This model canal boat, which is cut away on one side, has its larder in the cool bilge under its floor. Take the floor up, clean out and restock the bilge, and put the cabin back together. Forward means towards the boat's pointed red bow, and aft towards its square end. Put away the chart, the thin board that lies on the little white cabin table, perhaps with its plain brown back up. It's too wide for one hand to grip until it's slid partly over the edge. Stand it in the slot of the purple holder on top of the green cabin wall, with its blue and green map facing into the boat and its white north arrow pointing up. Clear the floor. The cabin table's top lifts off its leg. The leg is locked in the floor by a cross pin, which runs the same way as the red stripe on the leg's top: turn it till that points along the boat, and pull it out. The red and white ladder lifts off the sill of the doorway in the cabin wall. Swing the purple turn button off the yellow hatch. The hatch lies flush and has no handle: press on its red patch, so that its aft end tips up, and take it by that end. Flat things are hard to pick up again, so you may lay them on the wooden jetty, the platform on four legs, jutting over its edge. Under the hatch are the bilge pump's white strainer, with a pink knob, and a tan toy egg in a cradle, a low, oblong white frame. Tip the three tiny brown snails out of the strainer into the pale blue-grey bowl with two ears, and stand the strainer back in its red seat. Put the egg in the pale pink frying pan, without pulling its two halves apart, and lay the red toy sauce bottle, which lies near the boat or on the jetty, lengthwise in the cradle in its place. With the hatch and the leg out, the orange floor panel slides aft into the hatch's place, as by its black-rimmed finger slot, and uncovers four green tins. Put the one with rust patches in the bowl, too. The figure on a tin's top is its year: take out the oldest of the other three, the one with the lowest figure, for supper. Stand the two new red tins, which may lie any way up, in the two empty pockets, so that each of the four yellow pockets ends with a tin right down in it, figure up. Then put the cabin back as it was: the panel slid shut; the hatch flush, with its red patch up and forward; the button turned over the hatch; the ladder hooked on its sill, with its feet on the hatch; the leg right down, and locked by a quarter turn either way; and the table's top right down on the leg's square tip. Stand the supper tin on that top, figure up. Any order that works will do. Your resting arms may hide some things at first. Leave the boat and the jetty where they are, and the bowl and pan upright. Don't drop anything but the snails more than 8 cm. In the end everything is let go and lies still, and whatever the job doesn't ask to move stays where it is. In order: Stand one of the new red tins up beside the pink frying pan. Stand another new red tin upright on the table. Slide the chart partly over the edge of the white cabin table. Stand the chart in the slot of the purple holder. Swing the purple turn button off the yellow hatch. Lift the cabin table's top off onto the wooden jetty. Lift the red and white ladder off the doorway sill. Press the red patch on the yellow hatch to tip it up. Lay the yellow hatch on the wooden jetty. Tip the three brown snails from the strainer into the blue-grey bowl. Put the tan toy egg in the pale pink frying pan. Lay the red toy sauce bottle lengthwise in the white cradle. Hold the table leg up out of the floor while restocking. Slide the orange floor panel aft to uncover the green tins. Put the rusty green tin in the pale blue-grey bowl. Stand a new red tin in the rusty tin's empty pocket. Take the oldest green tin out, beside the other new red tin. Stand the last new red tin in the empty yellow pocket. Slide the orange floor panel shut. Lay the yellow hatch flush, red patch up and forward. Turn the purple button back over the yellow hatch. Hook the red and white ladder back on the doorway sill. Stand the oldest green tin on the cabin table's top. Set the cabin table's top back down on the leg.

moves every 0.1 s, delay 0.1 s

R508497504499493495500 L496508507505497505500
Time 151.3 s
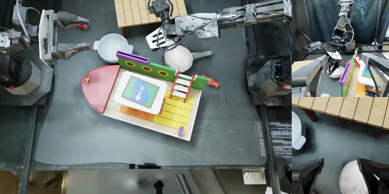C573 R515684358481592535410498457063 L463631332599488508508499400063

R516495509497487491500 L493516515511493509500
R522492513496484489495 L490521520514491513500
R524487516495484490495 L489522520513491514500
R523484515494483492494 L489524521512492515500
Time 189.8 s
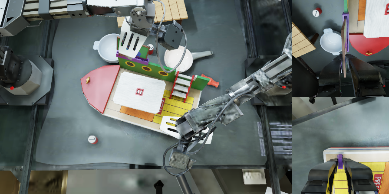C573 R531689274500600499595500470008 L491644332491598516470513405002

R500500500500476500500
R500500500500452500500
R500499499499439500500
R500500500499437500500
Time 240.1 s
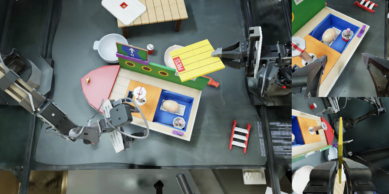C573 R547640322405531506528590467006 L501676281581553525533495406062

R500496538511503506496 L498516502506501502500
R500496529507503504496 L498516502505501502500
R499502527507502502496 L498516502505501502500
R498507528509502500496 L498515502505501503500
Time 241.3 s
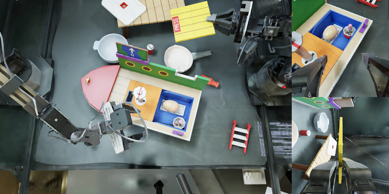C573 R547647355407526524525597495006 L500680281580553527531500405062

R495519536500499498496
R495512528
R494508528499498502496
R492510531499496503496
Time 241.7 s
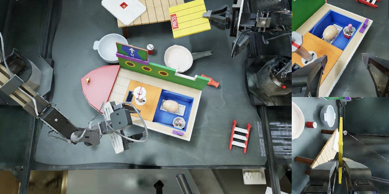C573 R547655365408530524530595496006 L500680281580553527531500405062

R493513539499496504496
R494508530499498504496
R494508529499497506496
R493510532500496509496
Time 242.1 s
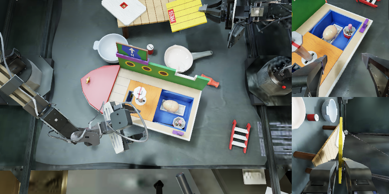C573 R546661375406529520528596496006 L500680281580553527532500405062

R495513540499496511496
R496508532499497509496
R496509531501497511496
R495512532503496513496
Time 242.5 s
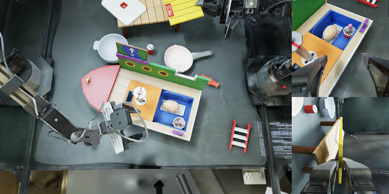C573 R545666386403521515520598495006 L500680281580553527532500405062

R496512534503497514496
R498508528503498512496
R498509519503499509496
R498511512502499506496
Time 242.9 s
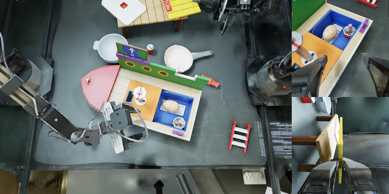C573 R544672395401508511508600498006 L500680281580553527532500405062

R498511509502500505496
R499509509502500504496
R499506508502500504496
R500504507502500503496
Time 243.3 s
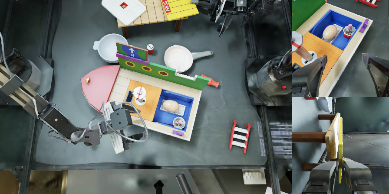C573 R543677397401505510505600499006 L500680281580553527532500405062

R499504504502500502496
R499504503
R499504503
R499503504502501502496
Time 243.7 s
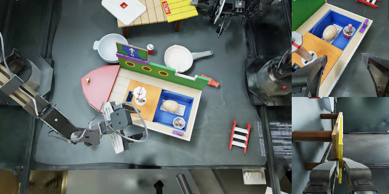C573 R543680397401504510504600499006 L500680281580553527532500405062

R499501503
R499500503
R499499503
R499499502
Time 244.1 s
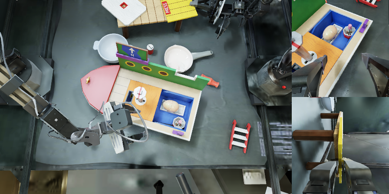C573 R543681398401503510503600500006 L500680281580553527532500405062

R499499502
R499499502
hold
hold
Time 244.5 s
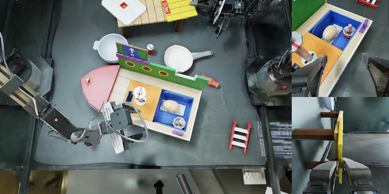C573 R543681398401503511503600501006 L500680281580553527532500405062

hold
R500498500
hold
R500501499
R500503499
R500502500500499501524
R500502500500499500524
R500501500500500500517
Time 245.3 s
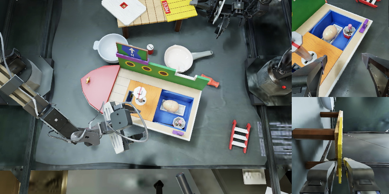C573 R543681399401502511502600501018 L500680281580553527532500405062

hold
hold
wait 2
R515499497
R529497494500500499500
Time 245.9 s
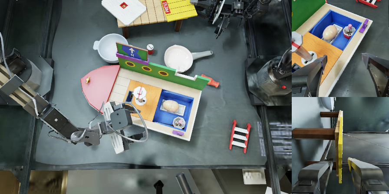C573 R544681398401502511502600501027 L500680281580553527532500405062

R538496495500502499500
R532479485501507494500
R523463474501512489500
R517452465504515487500
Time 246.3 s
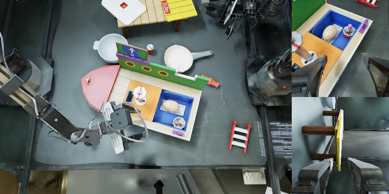C573 R555678396402507516507600501027 L500680281580553527532500405062

R517451462507517489500
R513455454508516493500
R510461449506515496500
R503475450501509500500
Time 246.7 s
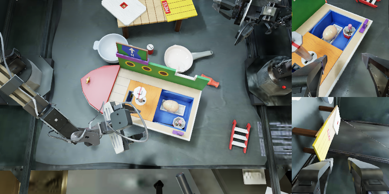C573 R560659382408515536519598508027 L500680281580553527532500405062

R498488454496503502500
R497495458493500503500
R498499472494500502500
R495502472491497502500
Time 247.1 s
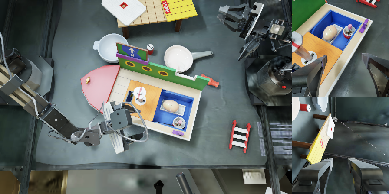C573 R560652366409513539517598506027 L500680281580553527532500405062

R493505468487495502500
R491505462486493501500
R490506460484492500500
R490506460481491499500
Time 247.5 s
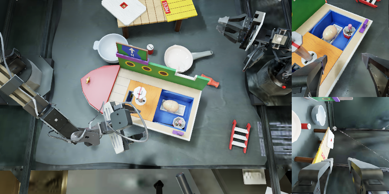C573 R557652354406514531513599495027 L500680281580553527532500405062

R493506469484493498500
R493503470485493496500
R491500467483493495500
R491498474488494496500
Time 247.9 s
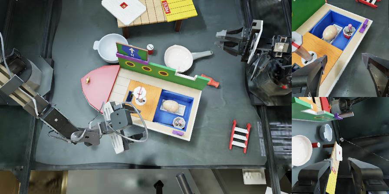C573 R556654342404522519517596477027 L500680281580553527532500405062

R491499473487494494500
R490498471484495491500
R489499462482493487500
R489500460482493485500
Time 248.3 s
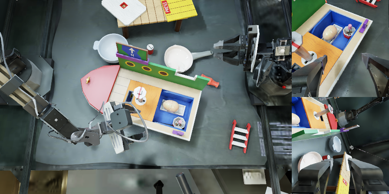C573 R553654331405532507527589463027 L500680281580553527532500405062

R490500461483496483500
R490500462484498481500
R490500461487499480500
R490500463488500480500
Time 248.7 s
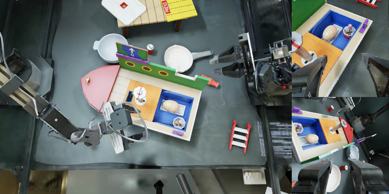C573 R551655318414550494546573449027 L500680281580553527532500405062

R489501465490502479500
R488502467491504479500
R488505469493506478500
R488507471495507478500
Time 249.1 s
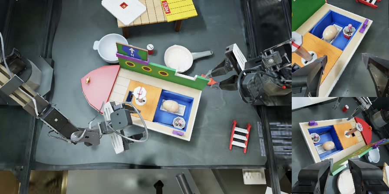C573 R548657307429570489561552440027 L500680281580553527532500405062

R487509473496508479500
R486510475497509479500
R486511477498510480500
R486513479498510480500
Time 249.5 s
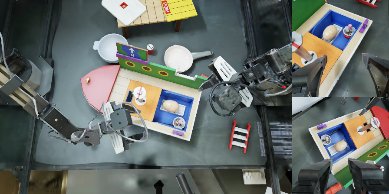C573 R544661299449586492565532431027 L500680281580553527532500405062

R485514480499510480500
R484515481499511481500
R484516482500512481500
R483516483500512481500
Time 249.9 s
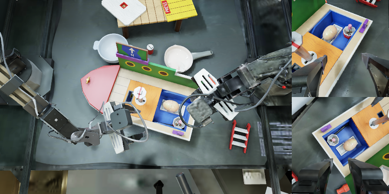C573 R539668292471596497561516422027 L500680281580553527532500405062

R482519484500513481500
R482522484500513482500
R486524490499510487492
R490522494499506492492
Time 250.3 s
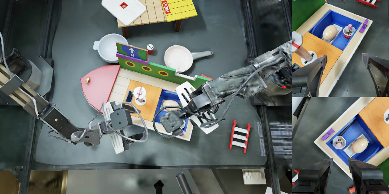C573 R535677287494600500551503414026 L500680281580553527532500405062

R493519496500504496495
R493512497500503499500
R494509498
R495507498
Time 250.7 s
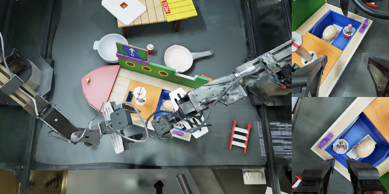C573 R533684285501600500547500412020 L500680281580553527532500405062

R497507499
R499507500
R501508501
R501508501
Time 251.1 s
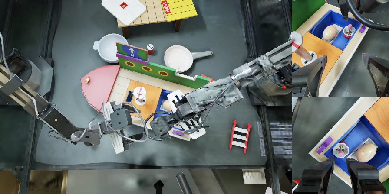C573 R532687285499600500547500412020 L500680281580553527532500405062

R500507501
R500505501
R501502501
hold
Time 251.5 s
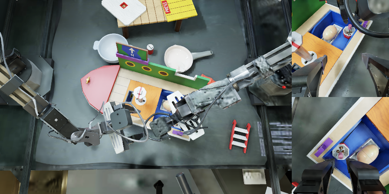C573 R532690285499600500547500412020 L500680281580553527532500405062

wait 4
R501504501
R501508501
R501507501
R501508501
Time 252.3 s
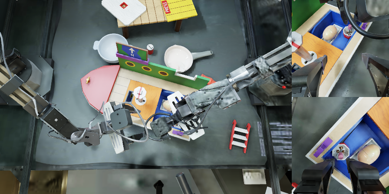C573 R532691285499600500547500412020 L500680281580553527532500405062

R500509501
R500509501
R499509500
R499509500
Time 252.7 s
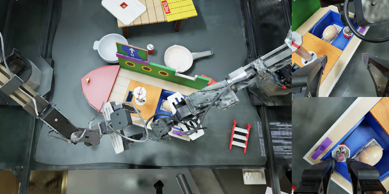C573 R533694285499600500547500412020 L500680281580553527532500405062

R499507500
R500504501
R500502501
R500502501
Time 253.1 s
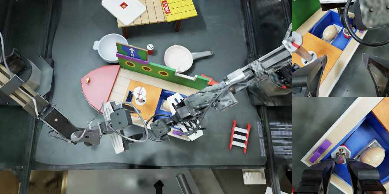C573 R533696285499600500547500412020 L500680281580553527532500405062

hold
hold
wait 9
R499499500499500500480
R500500500499500499480
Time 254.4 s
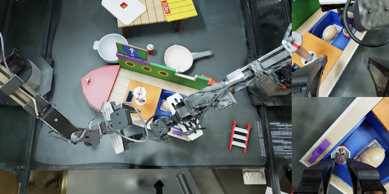C573 R532696285500600500546500411015 L500680281580553527532500405062

R500500500500500499492
R500500499500499500492
R499500499500499500492
hold
hold
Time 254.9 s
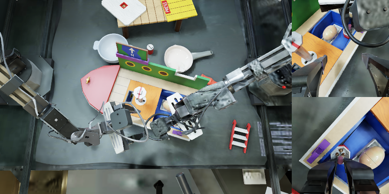C573 R532696285500600499546499411010 L500680281580553527532500405062

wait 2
R500494500
R499488500
R497482502
R495476504
R494462505
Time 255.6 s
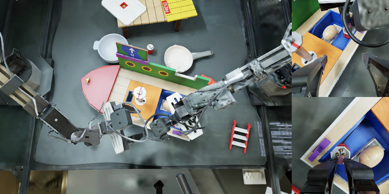C573 R533695286502600500547499412010 L500680281580553527532500405062

R492450504499501503492
R493438505498503505492
R494432506497505507492
R494426510495508511492
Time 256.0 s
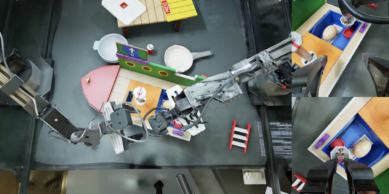C573 R532680288502600500546499411010 L500680281580553527532500405062

R495424513494510513492
R496430526493512514492
R498437537493512514492
R498455544494512513492
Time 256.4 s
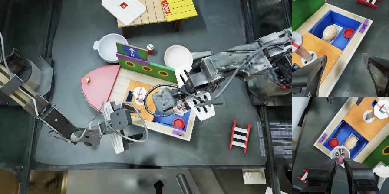C573 R530658294489599495536499407010 L500680281580553527532500405062

R500470544495510512492
R502483541496508510492
R502489528497505507492
R501491529498506507492
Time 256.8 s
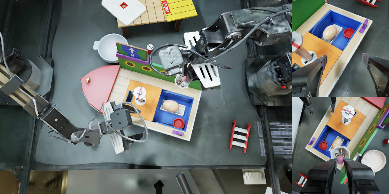C573 R529648309476597492526498403010 L500680281580553527532500405062

R500492533498506508492
R500492541498508509492
R500494532499507507492
R496497529499507507492
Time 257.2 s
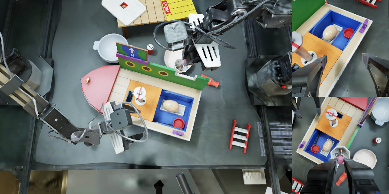C573 R529646321468594492519498402010 L500680281580553527532500405062

R491499530499507508492
R488501538499508508492
R491500530499507507492
R487506526499506506492
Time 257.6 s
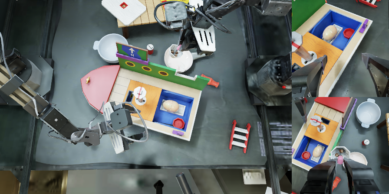C573 R526646332459591495511499401010 L500680281580553527532500405062

R480510525499506506492
R476514530499507506492
R481511524499506504492
R480511522499506505492
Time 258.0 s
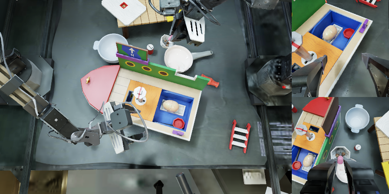C573 R520649341454588497504499400010 L500680281580553527532500405062

R475511522500505506492
R470511527500506507492
R476507522500505506492
R474508520500504506492
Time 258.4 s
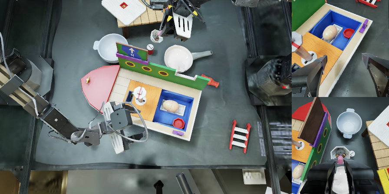C573 R512655349449586500499499400010 L500680281580553527532500405062

R470509519500504506492
R465512522501505507492
R473507517501504506492
R472508514501504505492
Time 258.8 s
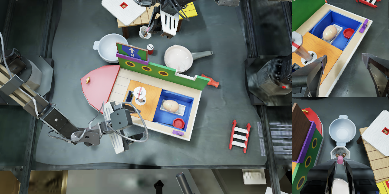C573 R503660355445584503494499400010 L500680281580553527532500405062

R467510512500504505492
R463513513500504506492
R471507509500503505492
R470507507500503506492
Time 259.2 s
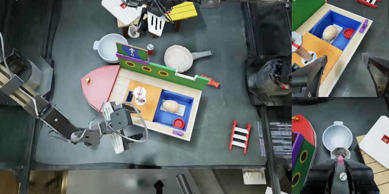C573 R493666360443582505491500400010 L500680281580553527532500405062

R466508507501504506492
R461510508501504507492
R469505502501502506492
R469506501502502508492
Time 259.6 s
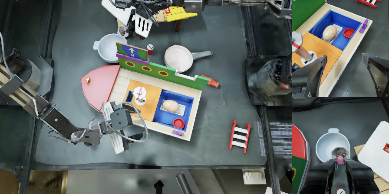C573 R483672363440579508487500401010 L500680281580553527532500405062

R466507502502504510492
R467506502502504511492
R476504500504504516492
R483501498506505521492
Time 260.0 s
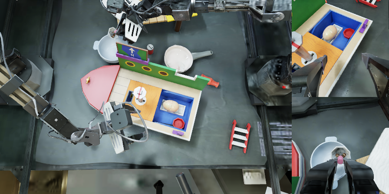C573 R474678365433573512483501402010 L500680281580553527532500405062

R491502495506504523492
R497502493505503524492
R501501493504501524492
R501500493503500525492
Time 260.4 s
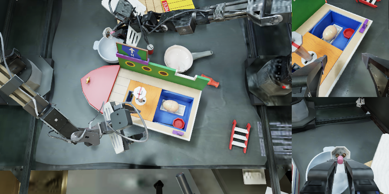C573 R471680365418553521476501403010 L500680281580553527532500405062

R502501491504498525492
R503502491504499523492
R502499493503499516492
R502498492503499516492
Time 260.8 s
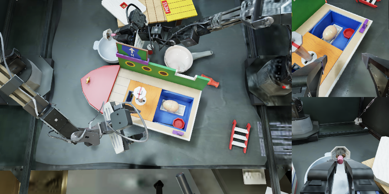C573 R471682364407528522477500403010 L500680281580553527532500405062

R503499492504499519492
R503499492503500515492
R504498492504500516492
R504499492504499519492
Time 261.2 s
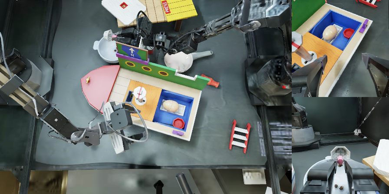C573 R472683363403510523476500403010 L500680281580553527532500405062

R504499494503499515492
R503497495501499508492
R501494496500499503492
R500494496
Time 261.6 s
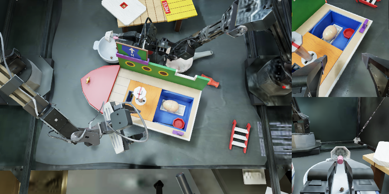C573 R473684362403496523477500403010 L500680281580553527532500405062

R500494496
R500494497
R500495497
R500496497
R501496498
R500495498
